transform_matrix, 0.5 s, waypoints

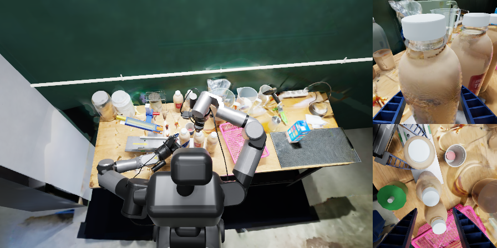R 414 -89 300, 13 4 -99, 95 -30 11, 55. L 422 8 142, 65 -73 -21, -75 -67 1, 72. Camera -181 -18 1344, 51 1 -86, -1 -100 -2
right matrix: 0.293 0.947 0.131 0.414 0.953 -0.300 0.039 -0.089 0.077 0.114 -0.991 0.300; gripper: 0.055
left matrix: 0.147 -0.745 0.650 0.422 -0.146 -0.667 -0.731 0.008 0.978 0.013 -0.206 0.142; gripper: 0.072

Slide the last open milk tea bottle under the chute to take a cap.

right matrix: 0.293 0.947 0.131 0.415 0.953 -0.300 0.039 -0.089 0.077 0.114 -0.991 0.301; gripper: 0.056
left matrix: 0.151 -0.743 0.652 0.422 -0.143 -0.669 -0.730 0.008 0.978 0.016 -0.207 0.132; gripper: 0.057
